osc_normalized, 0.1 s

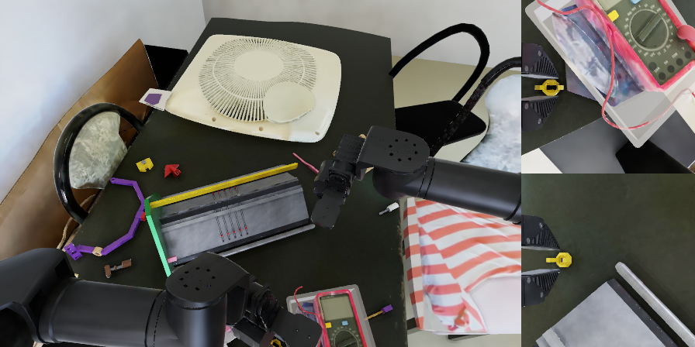R 523 -160 58, 22 -15 -96, 56 83 0, 24. L 204 40 37, -15 -20 -97, -78 63 -1, 22. Camera 142 78 750, 57 -8 -82, -13 -99 0

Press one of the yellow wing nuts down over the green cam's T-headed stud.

[0.000, 0.000, 0.000, 0.000, 0.000, 0.000, 0.55, 0.000, -0.003, -0.014, 0.000, 0.000, 0.000, 0.58]
